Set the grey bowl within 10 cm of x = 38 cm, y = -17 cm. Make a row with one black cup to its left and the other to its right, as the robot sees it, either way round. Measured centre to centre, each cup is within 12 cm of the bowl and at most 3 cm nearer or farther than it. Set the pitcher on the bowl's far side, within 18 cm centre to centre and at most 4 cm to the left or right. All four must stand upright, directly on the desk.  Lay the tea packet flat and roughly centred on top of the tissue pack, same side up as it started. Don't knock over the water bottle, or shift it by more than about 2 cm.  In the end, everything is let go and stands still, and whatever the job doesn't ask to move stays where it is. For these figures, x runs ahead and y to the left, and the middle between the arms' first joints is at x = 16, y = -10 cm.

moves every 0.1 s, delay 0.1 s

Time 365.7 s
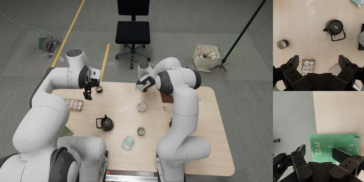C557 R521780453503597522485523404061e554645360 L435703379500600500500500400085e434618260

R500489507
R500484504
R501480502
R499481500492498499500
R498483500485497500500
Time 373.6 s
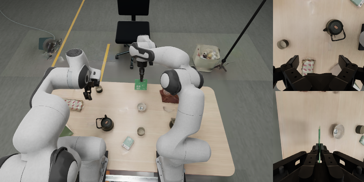C557 R516743434499588452497452412003e559646361 L435703379500600500500500400085e434618260

R503501491500504500497
R502501492500504500497
R502501492500504500497
R502501492500504500497
R502501492500504500497
R502501492500504500497
R503501492501504500497
R504500493
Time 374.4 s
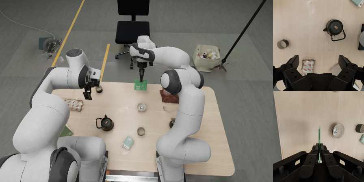C557 R515743433497588452495452412003e559645360 L435703379500600500500500400085e434618260

R504500495
R503500496
R502501497
R501501498
R501501498
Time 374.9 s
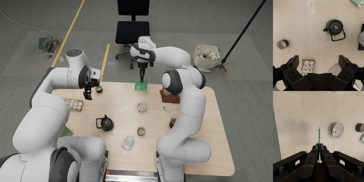C557 R516743432497588453494453412003e560643359 L435703379500600500500500400085e434618260

R501501498
R501501498
R501501498
R501501499
R501501499
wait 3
R497502484496499500497
R494503470493499500497
R494503468493499500497
R493502461492498499497
